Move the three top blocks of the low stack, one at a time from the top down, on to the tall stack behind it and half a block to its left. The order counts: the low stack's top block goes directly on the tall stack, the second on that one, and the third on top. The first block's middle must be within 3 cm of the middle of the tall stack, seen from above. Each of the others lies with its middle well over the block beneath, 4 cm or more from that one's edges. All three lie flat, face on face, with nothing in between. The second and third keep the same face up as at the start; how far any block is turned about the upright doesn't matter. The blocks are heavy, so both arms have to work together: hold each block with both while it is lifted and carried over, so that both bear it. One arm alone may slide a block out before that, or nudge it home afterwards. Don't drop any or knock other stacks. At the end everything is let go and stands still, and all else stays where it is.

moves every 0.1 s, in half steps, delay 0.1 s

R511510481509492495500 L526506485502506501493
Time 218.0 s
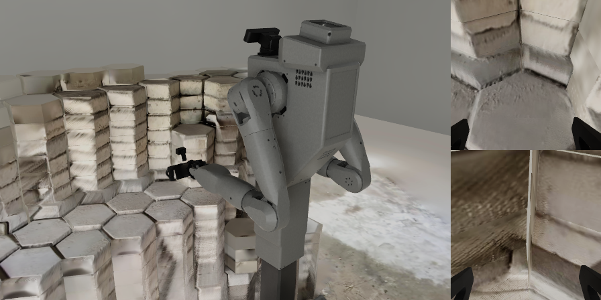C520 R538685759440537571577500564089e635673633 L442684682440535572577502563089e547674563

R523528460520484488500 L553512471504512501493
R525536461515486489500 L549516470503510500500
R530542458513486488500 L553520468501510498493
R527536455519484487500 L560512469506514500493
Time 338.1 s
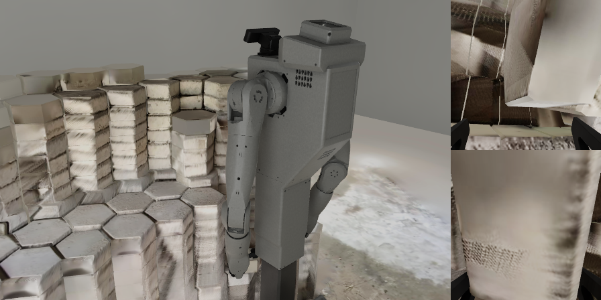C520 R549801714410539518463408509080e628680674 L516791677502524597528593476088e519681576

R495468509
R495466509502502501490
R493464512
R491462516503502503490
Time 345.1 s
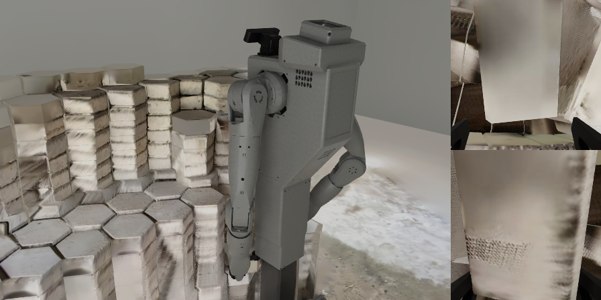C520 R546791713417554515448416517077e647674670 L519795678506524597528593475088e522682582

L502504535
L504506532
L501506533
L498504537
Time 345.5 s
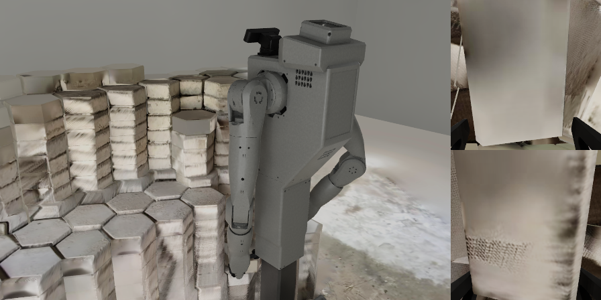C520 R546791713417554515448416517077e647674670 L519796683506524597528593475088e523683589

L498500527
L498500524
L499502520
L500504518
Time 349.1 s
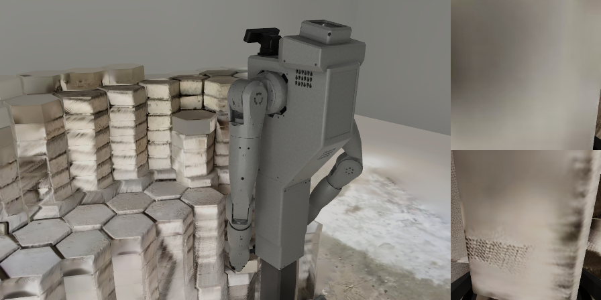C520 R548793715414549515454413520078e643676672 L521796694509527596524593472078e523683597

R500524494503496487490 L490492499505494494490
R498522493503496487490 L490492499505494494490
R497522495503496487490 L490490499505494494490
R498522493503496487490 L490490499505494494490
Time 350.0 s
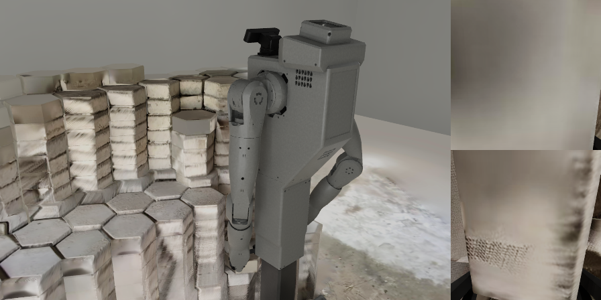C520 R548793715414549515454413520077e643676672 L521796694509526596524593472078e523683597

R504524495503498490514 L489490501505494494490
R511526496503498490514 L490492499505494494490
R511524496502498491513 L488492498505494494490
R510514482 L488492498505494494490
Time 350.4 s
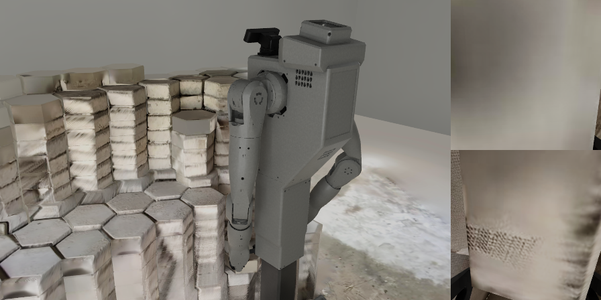C520 R548794718416551517451414516088e642676672 L521796694509526596524593472079e523683597

R510516472494498498500 L489492501505494497490
R510516469494498498500 L490492499504494498490
R510514469494498498500 L490492499504494498490
R507514470494498498500 L490492499504494498490
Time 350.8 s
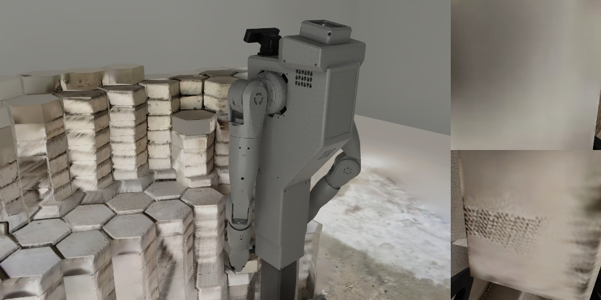C520 R548794720416551518451414516089e642676673 L521796694510526596525593472079e523683597

R507514470494498498500 L489492501504494498490
R505510473 L489492501504494498490
R504510477 L489492504504496498490
R505510481 L489492504504494498490
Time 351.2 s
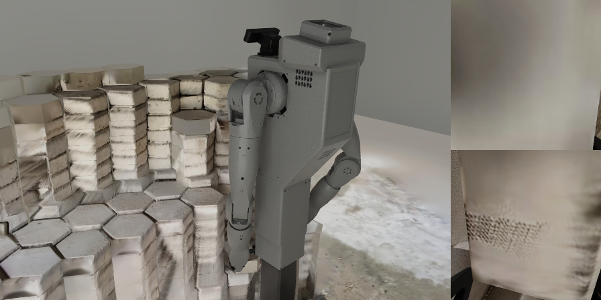C520 R548795719416550518452414517090e642676673 L521796694509526596525593472079e523683597

R506508484 L490492502504494498490
R504508485 L492492501504496498490
R504508485 L490492502504496498490
R505506488 L490492502504496498490
R503506490 L492492501504496498490
R502506491 L493492502504496498490
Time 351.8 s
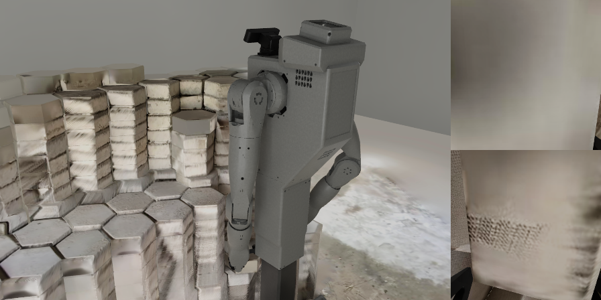C520 R548795718415550518452414517090e642676672 L521796693509526596525593472079e523683597

R504506493 L496492502503496497490
R504506493 L496492502503496497490
R504504493 L493490505505496497490
R502504494 L492490506505496497490
R505504494 L495490506505496497490
R504504495 L496490505504496498490
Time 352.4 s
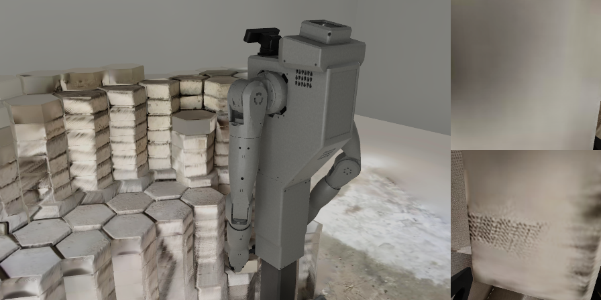C520 R548795718415550518452414517091e642676672 L520796693509526596525593472079e522683597

R504504495 L497490503505496497490
R504504495 L496490505505496497490
R504504495 L495490506505496497490
R503504497 L496490505505496497490
R503504497 L497490503503496497490
R503504497 L497490503
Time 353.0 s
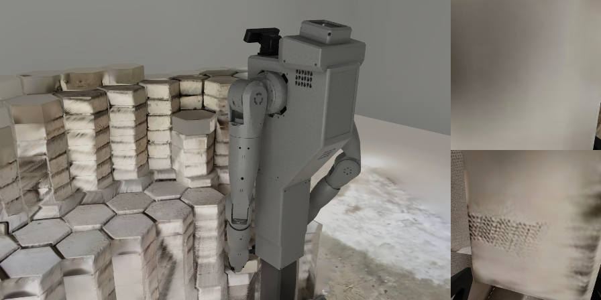C520 R548795717415550518452414517091e642676672 L520797693509526596525593472079e523683597

R503504497 L494488508505496497490
R503504497 L495490509505496497490
R504504498 L496490507505496497490
R503504497 L498490506505496497490
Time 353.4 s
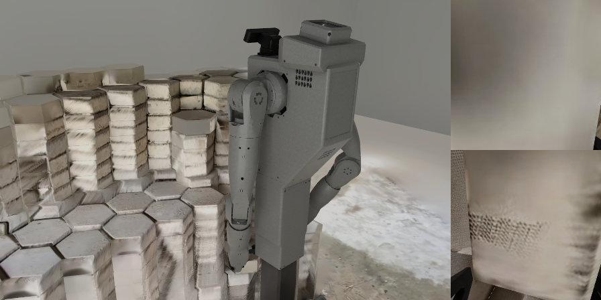C520 R548795717415551517452414517091e642676672 L520797693509527596525593472079e522683597

R504504498 L499490504505496497490
R503504497 L499490504505498497490
R503504497 L499490504505498497490
R501502498500498506500 L499490504505498497490
R501500498501498511500 L500490503504498495490
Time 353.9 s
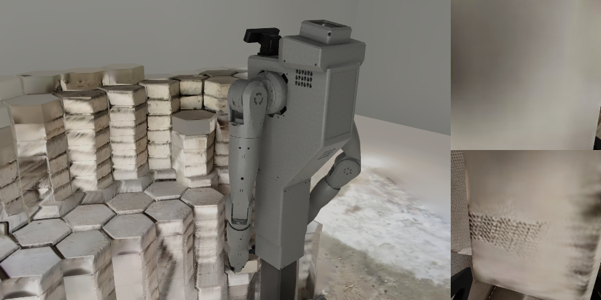C520 R548795717415550517453414517091e641676672 L520797693508527596525593472079e522683597

R502500501501500514500 L502490504504498495490
R498500509501500514500 L500490506505498497490
R498498512503500515500 L499488507505496497490
R497498516504500514500 L500490506
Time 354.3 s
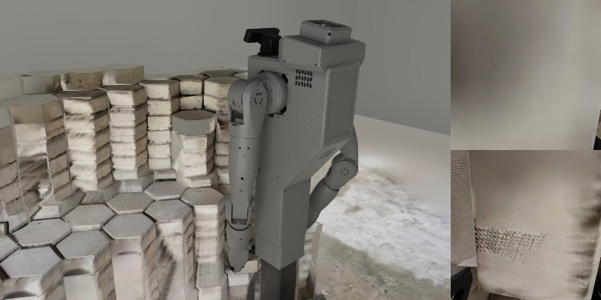C520 R548795715411543516460410518091e639677673 L520797693508527596525593472079e522683597

R497496516504500517500 L500490506
R497494519504502517500 L498488509
R489498519504502514500 L499488507
R484498523505502509500 L498488509
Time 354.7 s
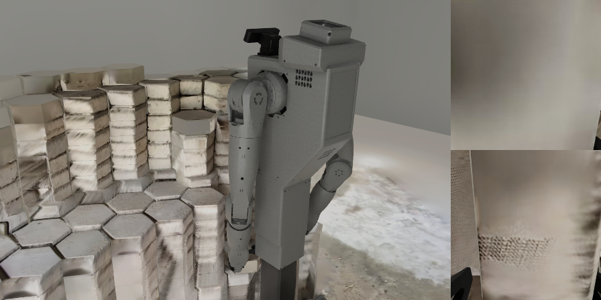C520 R548795714406532515471406517091e632679674 L520797693508526596525593472079e522683597

R479500522505502507500 L498488509
R482498521 L498488509
R478500520503502503500 L498488509
R475500521503502503500 L498488509
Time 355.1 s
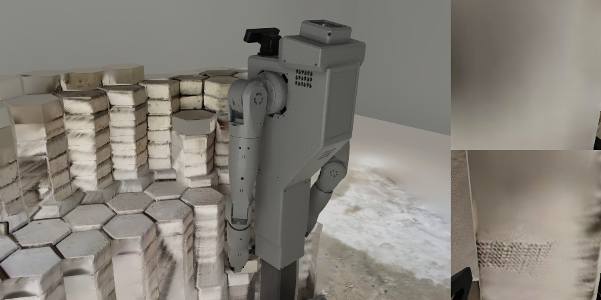C520 R547795714405527515475404516091e626680675 L520797693508526596525593472079e522683597

R473502519503502505500 L498488509
R473502519 L498488509
R477502518 L498488509
R479496519 L498488509
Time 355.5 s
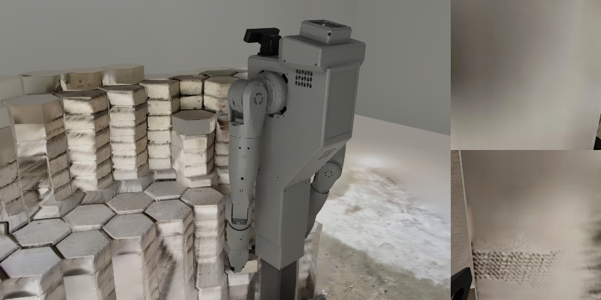C520 R544796714404524515478404516091e621681676 L520797693508526596526593472079e522683597

R487496518 L499490507
R490496521 L499490507
R490496521 L499490507
R489496519 L498490506
R489496519 L498490506
R489496519 L500490506
R489496519 L499490507
R490496521 L499490507
R490496521 L499490507
R489496519 L499490507
R489496519 L498490506
R491490516 L499490507
R494486513 L500490506
R500486513 L499490507
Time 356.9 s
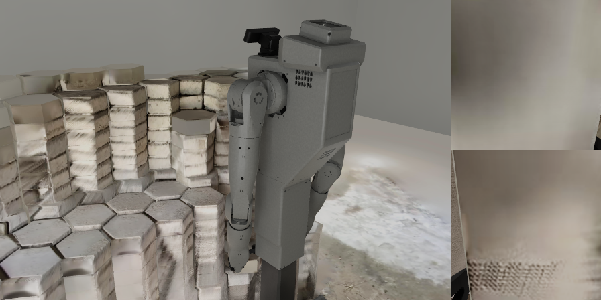C520 R543796713404526515477404516091e621681676 L520797693508526596526593472079e523683597

R501484517505502504500 L499490507
R501486524505504504500 L499490507
R500488528505504504500 L500490506
R500488528505504504500 L500490506
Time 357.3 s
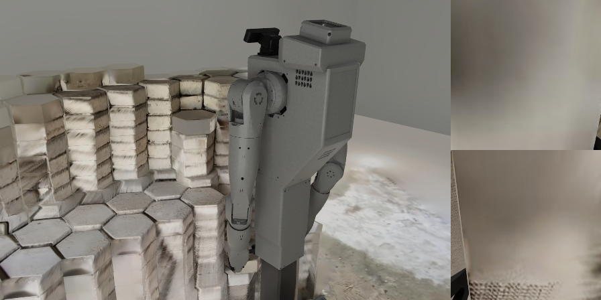C520 R542796711404526514476404517091e623681675 L520797693508526596526592472079e523683597

R500486528506504505500 L499490507
R500486528506504505500 L499490507
R498488527505504504500 L499490507
R496490523 L500490506
R493496520 L500490506
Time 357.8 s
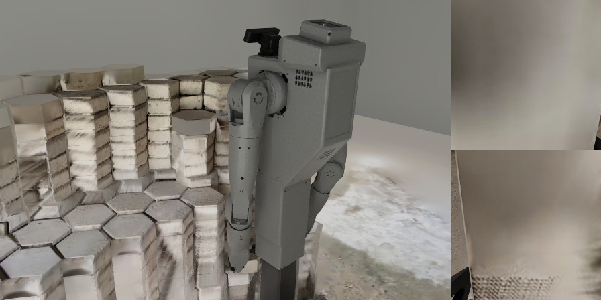C520 R543796711404526514477404516091e623681675 L520797693508526596527592473079e523683597

R489500519 L500490506
R488500514 L499490507
R489498507 L499492504
R490496499 L499492504
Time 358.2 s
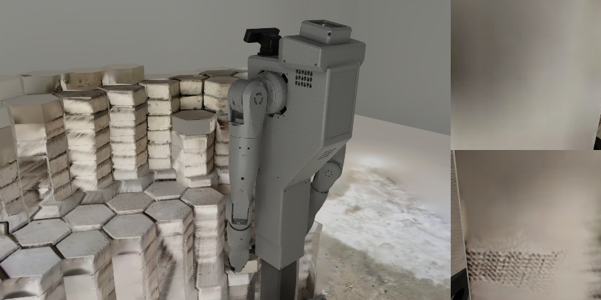C520 R544796715404526515477404515091e622681677 L520796693507526596527592473079e523683597

R490498497 L499492504
R491498498 L500492503
R491496495 L503492503
R493496496 L500492503
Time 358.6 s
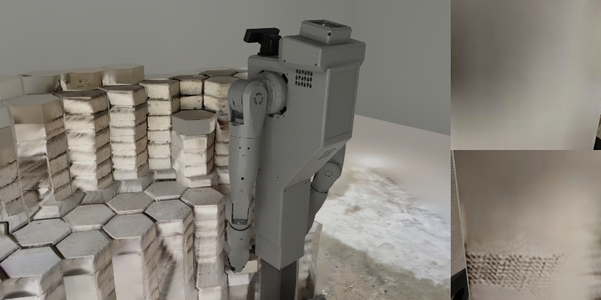C520 R544796715404526515477404515091e621681677 L520796693507526596527592473079e523683597

L500492503
L499492504
L502492504
L500492503
L500492503
L502492504
L502492504
L502492504
L500492503
R499498502 L502492504
R496496502 L502492504
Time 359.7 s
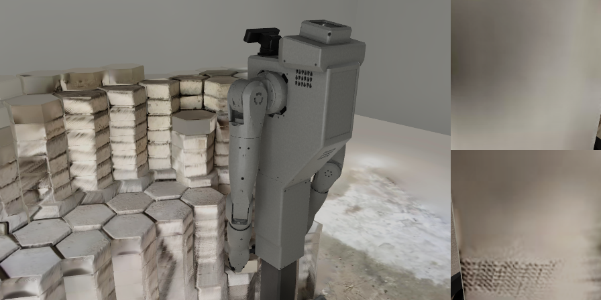C520 R543796715404525515477404515091e621681677 L520796693507526596527592473079e523683597

R499496502500500500460 L500492503
R502498501500500500460 L500492503
R504502501500500497460 L502492504
R504506501500500497460 L502492504
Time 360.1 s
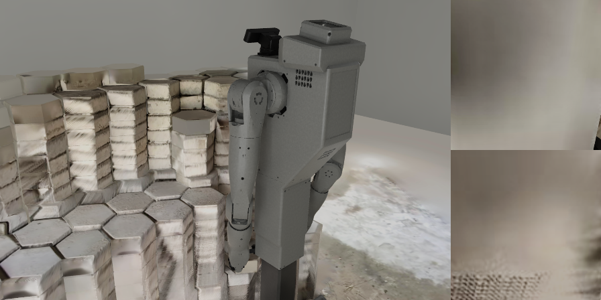C520 R541794715404524515479403515073e622681676 L520796693507526596527592473079e523683597

R506506500500500497460 L502492504
R503504503500500497460 L502492504
R504504501 L502492504
R502504501 L502492504
R504506501 L502492504
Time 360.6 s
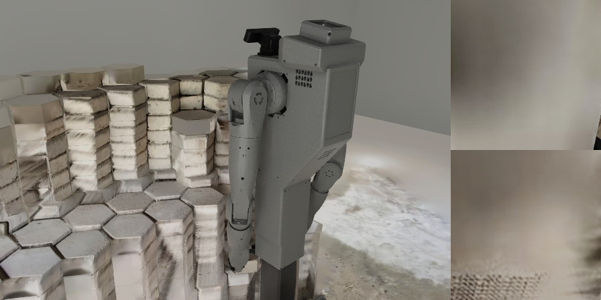C520 R541794715404524515478404515073e622681676 L520796693507526596527592473079e523683597

L502492504
L502492504
L502492504
L502492504
L502492504
L502492504
L502492504
L502492504
L502492504
L502492504
R500498500 L502488504
R500496500500500500490 L502486504
R500494500 L500484506506500502490
R500492500 L500482506507500504490
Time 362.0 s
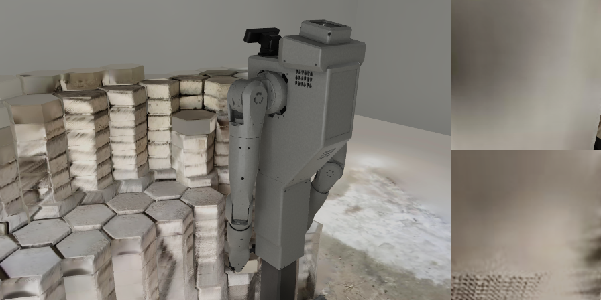C520 R541794715404524515478404516073e623681676 L520796693507527596528592472079e523683596

R500492500 L499482507507500504490
R500490500503498503490 L499480507509500505490
R502490501 L501480508509502505490
R500490503 L501478508509502505490
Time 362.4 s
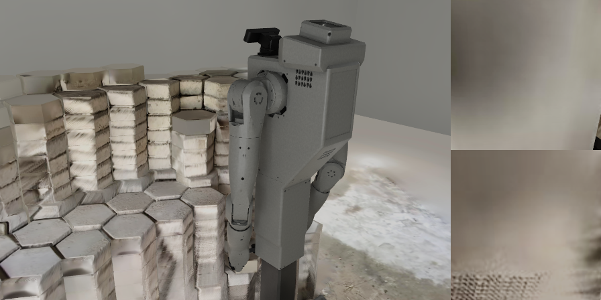C520 R541794715404525515477404516073e624681676 L519796693507527596528592472079e523683595

R502488504 L501476508509502505490
R500486503503500505490 L501476508510502506490
R502486501505498504490 L499476510512502505490
R500486503506498505490 L501476508512502505490
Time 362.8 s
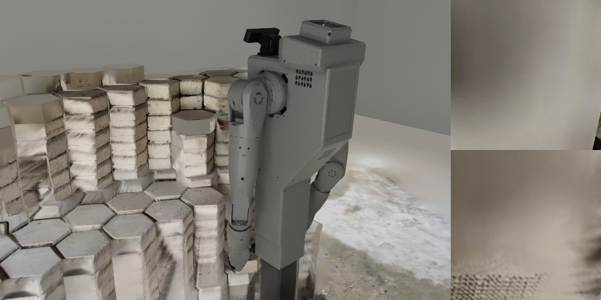C520 R541794715405526515477404517073e625681675 L519796693507527596528592472078e522683594

R503486503506498505490 L503476505512502505490
R502482504505498507490 L505476507512502505490
R500482503505498507490 L502472510512502505490
R503484503506498505490 L502472510513502506490
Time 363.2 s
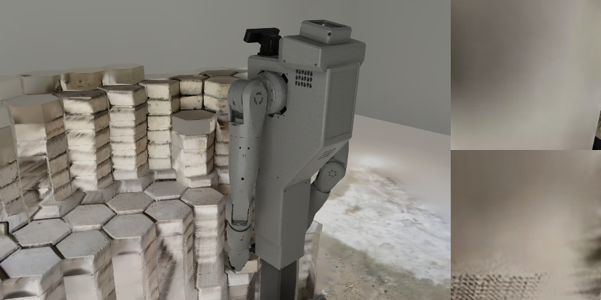C520 R541793715405526515477404517073e626681675 L519796693506527596528592472078e523683594

R503482503508498506490 L502472510513502506490
R503482505508498506490 L504472511512502505490
R504480508508500506490 L505472509512502505490
R504480508508500506490 L505470512512504505490
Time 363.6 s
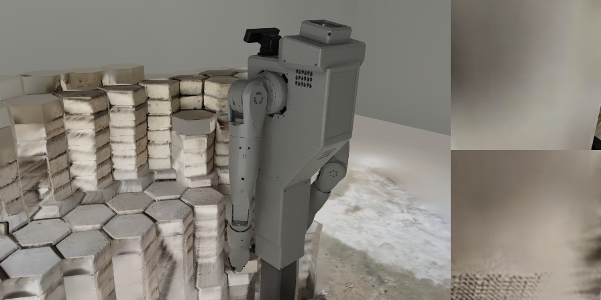C520 R541793714405527515476405518073e627680675 L519795692505527596528592473078e523683593

R505480509508500506490 L505470512513504506490
R504478511508500509490 L506468515513504506490e510500498
R505478512509498508490 L506468515513504506490
R503476513509498508490 L507468516513502506490
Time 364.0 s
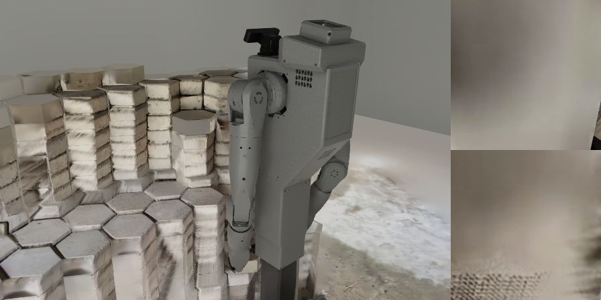C520 R541793713405527515476405519073e628680674 L519795691506527596528592473077e523683592

R506476515509500508490 L506468518515502504490
R506476515511500509490 L505466519513504506490
R506476515511500509490 L506464521513504506490
R504474517511500509490 L505464519513504506490
